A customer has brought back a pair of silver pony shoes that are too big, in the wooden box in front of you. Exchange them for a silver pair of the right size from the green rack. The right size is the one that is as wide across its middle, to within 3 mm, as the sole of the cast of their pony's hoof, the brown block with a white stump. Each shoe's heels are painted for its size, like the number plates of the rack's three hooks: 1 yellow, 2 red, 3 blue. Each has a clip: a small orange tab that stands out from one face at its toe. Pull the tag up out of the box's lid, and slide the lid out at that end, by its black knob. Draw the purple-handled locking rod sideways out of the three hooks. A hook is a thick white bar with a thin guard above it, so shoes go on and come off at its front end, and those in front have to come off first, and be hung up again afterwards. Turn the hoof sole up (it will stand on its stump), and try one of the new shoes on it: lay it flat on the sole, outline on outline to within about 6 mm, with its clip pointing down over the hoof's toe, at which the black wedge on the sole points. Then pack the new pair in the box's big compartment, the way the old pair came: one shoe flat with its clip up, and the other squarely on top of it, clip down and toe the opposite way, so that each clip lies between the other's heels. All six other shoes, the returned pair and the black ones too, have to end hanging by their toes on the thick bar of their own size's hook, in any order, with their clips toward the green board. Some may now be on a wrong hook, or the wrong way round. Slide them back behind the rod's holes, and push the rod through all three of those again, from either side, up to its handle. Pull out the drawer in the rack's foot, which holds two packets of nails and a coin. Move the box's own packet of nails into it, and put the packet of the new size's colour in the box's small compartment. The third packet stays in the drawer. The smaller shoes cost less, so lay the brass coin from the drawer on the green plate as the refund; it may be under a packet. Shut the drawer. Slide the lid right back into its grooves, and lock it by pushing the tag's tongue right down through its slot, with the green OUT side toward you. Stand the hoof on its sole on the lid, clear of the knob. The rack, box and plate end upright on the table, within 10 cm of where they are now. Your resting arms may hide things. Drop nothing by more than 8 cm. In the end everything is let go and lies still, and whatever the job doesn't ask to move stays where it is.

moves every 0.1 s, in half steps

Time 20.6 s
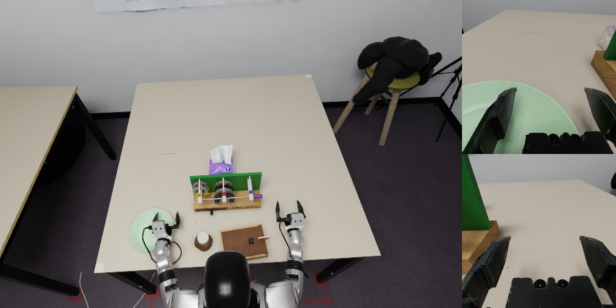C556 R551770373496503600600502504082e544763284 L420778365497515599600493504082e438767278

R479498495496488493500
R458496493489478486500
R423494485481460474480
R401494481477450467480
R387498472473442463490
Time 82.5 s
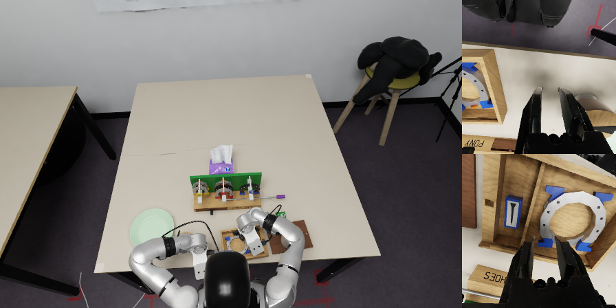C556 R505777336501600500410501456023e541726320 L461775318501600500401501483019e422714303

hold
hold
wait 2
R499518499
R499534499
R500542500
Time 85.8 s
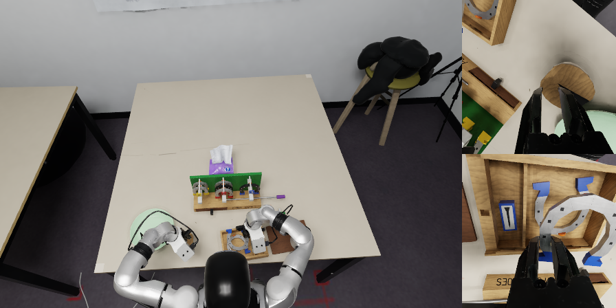C556 R505774336479598495404478480013e548722317 L446766333533593517431536438019e413713287

R483482517493556559490 L432470562511442451500
R481476521496556559490 L428472561512440449500
R481476524497556561490 L431474555512444452500
R481474524496556562490 L434474549514448456500
R482472525496556562490 L451476538512460466500
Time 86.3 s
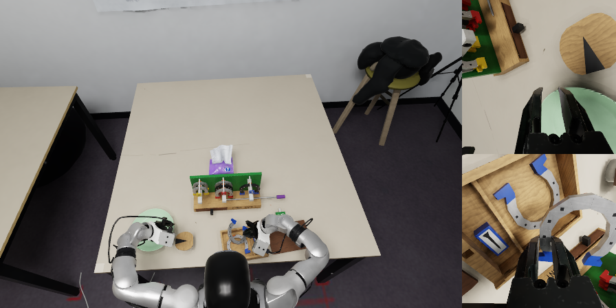C556 R503774337440580506424440524013e560727307 L430762343549577541476557421019e412715285

R484472527496556562490 L465482527509472475500
R488472528497558561490 L484488515506486486500
R489470529497558561490 L494492508504492493500
R492468532496558559490 L498496504
R495468532496558559490 L497498503
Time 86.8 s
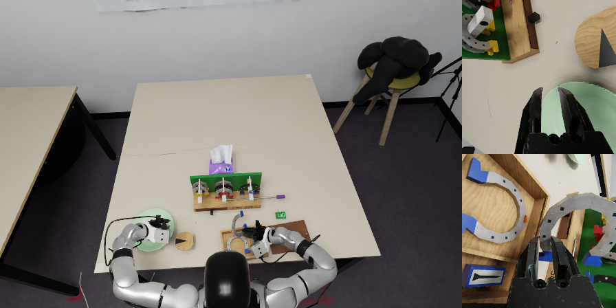C556 R501773341420549534474420555013e565732297 L428760346551572547488561421019e412716286

R499468534496558559490 L497498503
R498470532496558559490 L497498503
R498468535494558558490
R501470535494560555490
R503470538494560555490e481560471
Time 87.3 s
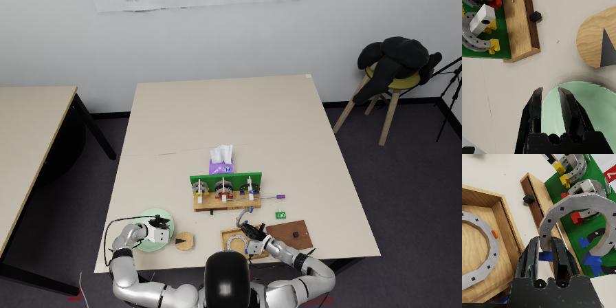C556 R500770347429519567536428559013e564742291 L428760346551571548489561422019e412716286

R506472538493560556490e471564472
R510468543496560556490
R512466544496560554490
R510468540493558554490
R512470538493558554490
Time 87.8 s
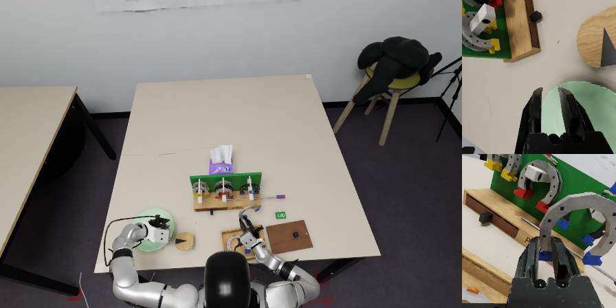C556 R500766356463502593584459535013e554756287 L427760346551571548489561422019e412716286

R512470533492554549490
R513472529492552546490
R514476523495540532490
R510478516498528524490
R508484509501514510490
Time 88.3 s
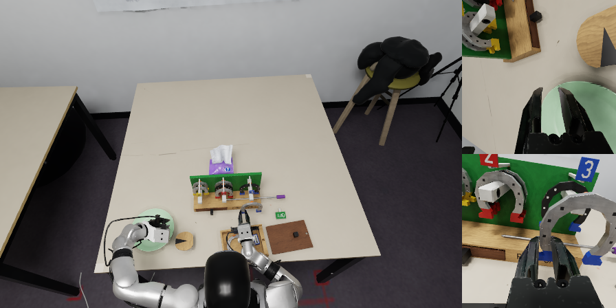C556 R502762361494502600599487507013e542763288 L427760346551571548489561422019e412716286

R503486503504504504490
R500486500
R499486499
R499484499
R499484499
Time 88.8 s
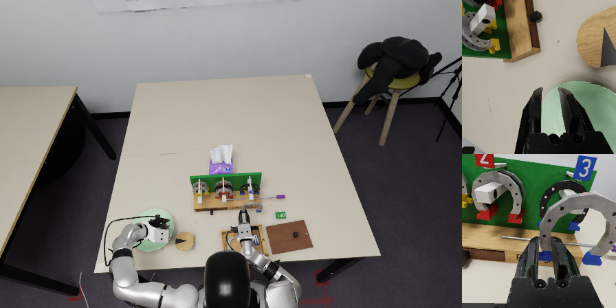C556 R502762361495502600599488505013e541763288 L427760346551571548489561422019e412716286

R499486499
R500490500
R500492500
R500496500
hold
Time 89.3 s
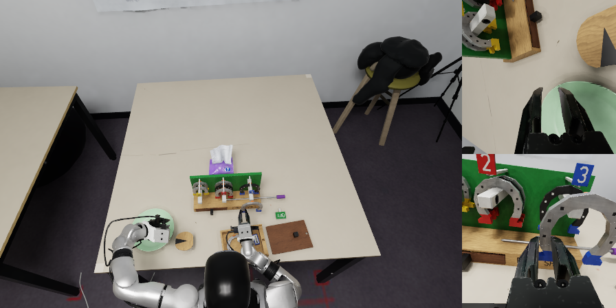C556 R502761361494500600599488506013e541763288 L427760346551571548489561422019e412716286

hold
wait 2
R500502511497500500490
R498502524
R499508531496502498490
R499514531493502498490
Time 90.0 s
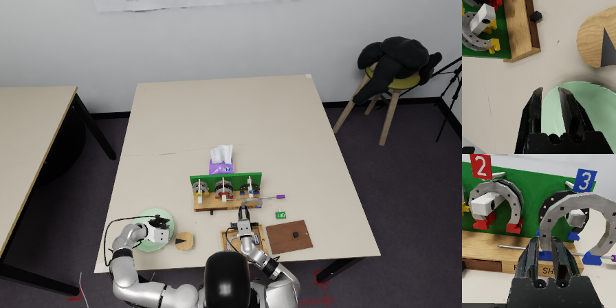C556 R502760365495500600599486505013e541762290 L427760346551571548489561422019e412716286

R500514520493502501490
R501516510
R500518503
R499516501
R497512508
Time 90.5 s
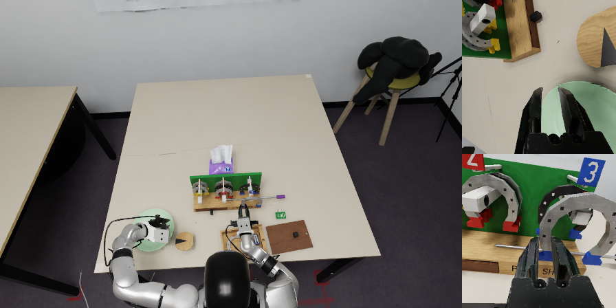C556 R502762367496501600599486504013e539762292 L427760346551571548489561422019e412716286

R497510514
R498506521
R498504527
R496504531
R496506534
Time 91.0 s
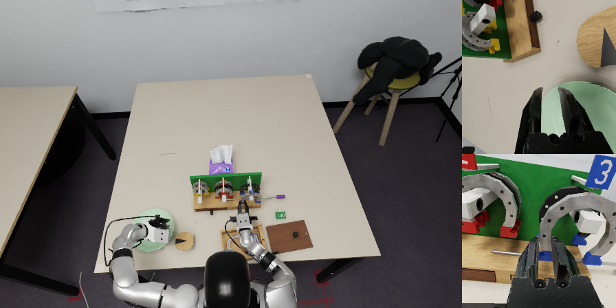C556 R501762373495501600599486505013e537761295 L427760346551571548489561422019e412716286

R499506537
R499506537
R499506531
R499506525
R498504516
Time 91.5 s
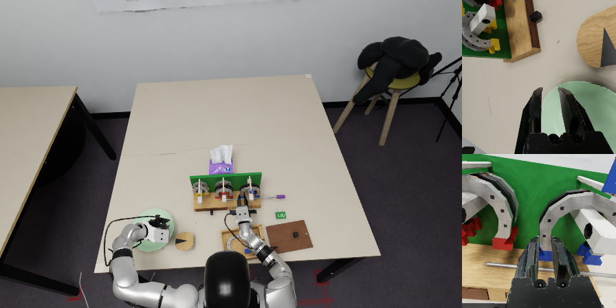C556 R501763379496501600599486505013e534760299 L427760346551571548489561422019e412716286

R500504508
R500504503
hold
R499504501
R499504501
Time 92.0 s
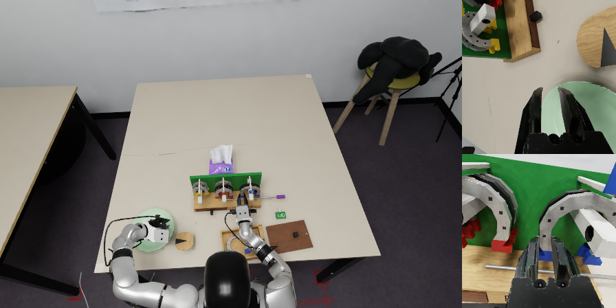C556 R501763380495501600599487505013e534759300 L427760346551571548489561422019e412716286

hold
hold
hold
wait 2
R500502500500500500514 L514500506502494490500
R500502500500500500512 L528500512506486480500
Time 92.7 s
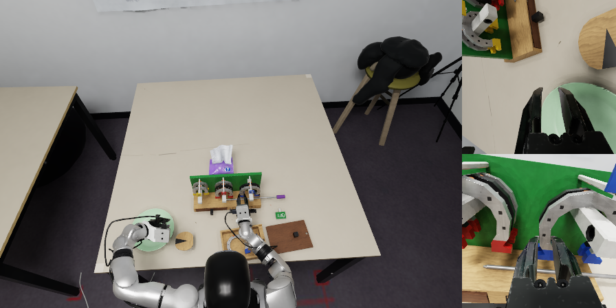C556 R501763380496502600599487504019e534760299 L429760347552569550493562422019e412716285

R501502475500500500508 L552502520509472461500
R501498452 L565506524512462449500
R499492435 L574508526513458441500
R499486432 L576508527511456439500
R516484441506498497500 L577506526510454438500
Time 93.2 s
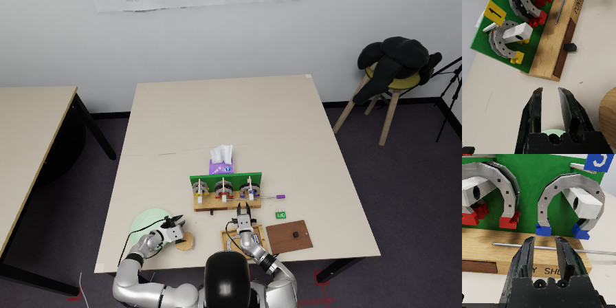C556 R503765369496505600599488504023e539762292 L443762353556541572540563433019e412719285

R532484450506498497500 L579504524510454438500
R567486475507498499500 L576502519511454439500
R594486494 L572500517511452439500
R589486506 L569496514511452439500
R568484507 L566490514511450439500
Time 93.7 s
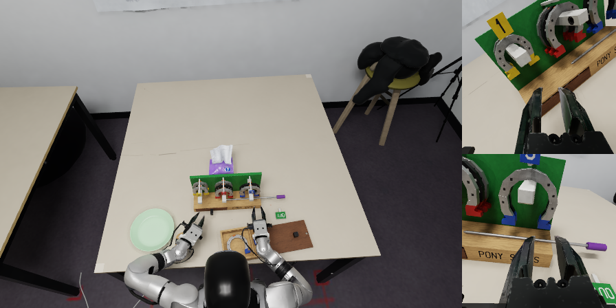C556 R518764365495503600599486505023e550759285 L461764357537512592585536461019e417730295

R535488505 L562484513510450441500
R521494502 L559480513507450441500e560586540
R508498500 L551478515506452445500e567580530
R507498499 L541474519505454451500
R507498499 L526474519508466465500
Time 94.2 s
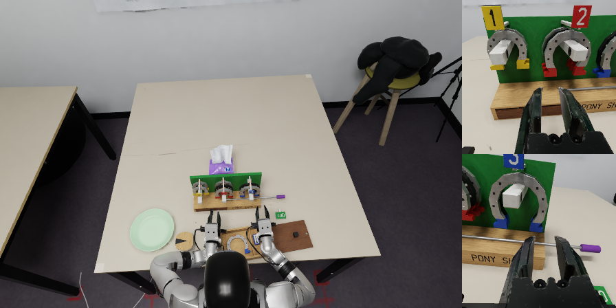C556 R521763366495502600599488505023e552758284 L474763360503502600600496497019e430747303

R507498499 L518482513505476476500
R504498499 L507486507505488487500
L506488500503498494500
L504488499
L509490497
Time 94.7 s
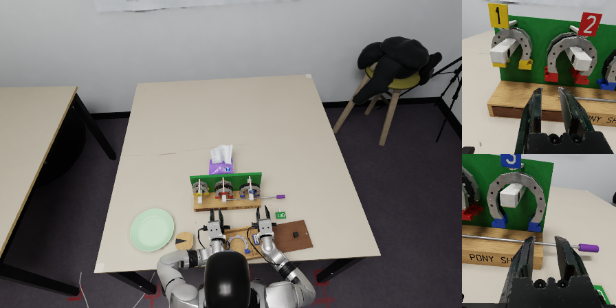C556 R522763365495502600599487505023e552758284 L475762362494502600599490507019e435750305

L510488496504504499500e502506496
L510488496504504499500
L510488496504504499500
L507492499
L506496500
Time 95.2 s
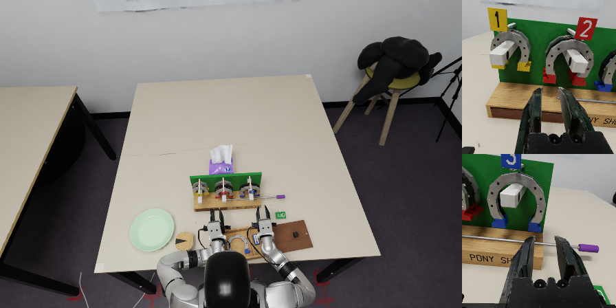C556 R522763365495502600599488505023e552758284 L476761361494501600599489506019e435751304

L503498500
hold
hold
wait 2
L498500518
L498500538501500499500
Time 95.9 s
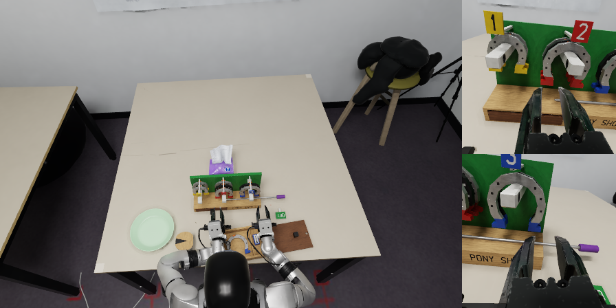C556 R522763365495502600599488505023e552758284 L476760363496500600599489504019e436751305

L493500554
L492500558
L492500555
L493500551
L493498539
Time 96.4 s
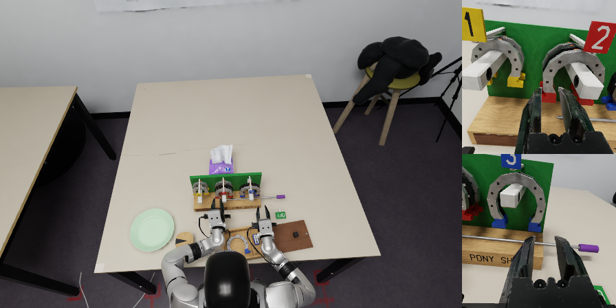C556 R522763365495502600599488505023e552758284 L476761374496499600599489504019e439750307

L494498531
L494498517
L496498510
L497496506
L496496504
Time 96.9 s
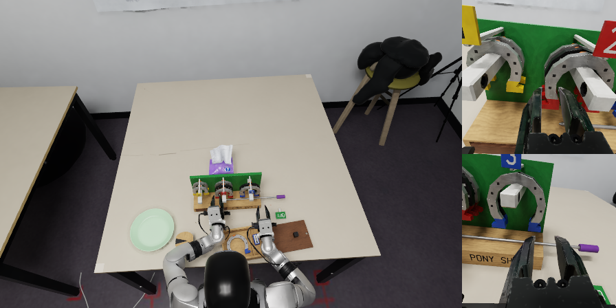C556 R522763365495502600599488505023e552758284 L475761376495500600599489504019e440750308

L498496504
L498496504
L499498501501498499481
L500498500500500500481
L500500500500500500489
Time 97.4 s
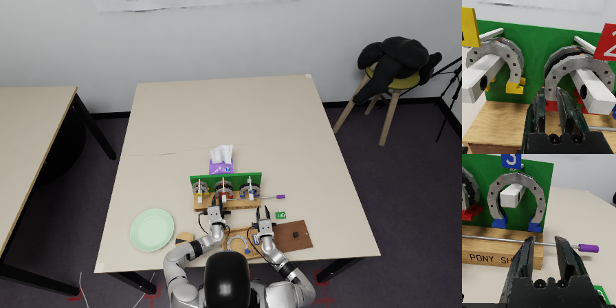C556 R522763365495502600599488505023e552758284 L475761377495500600599488505012e440750308

L500500500500500500489
L500500500500498500489
hold
hold
hold
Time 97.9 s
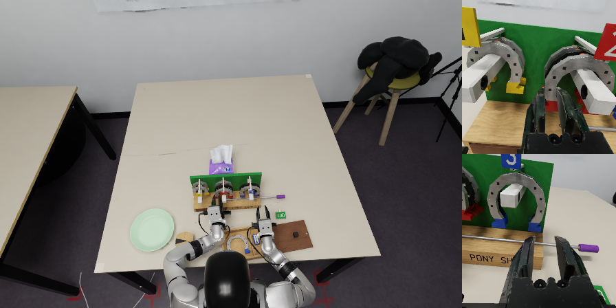C556 R522763365495502600599488505023e552758284 L475761377495500600599488505012e440750308

hold
L500496483
L502494465
L507496441
L509502428
L509500425
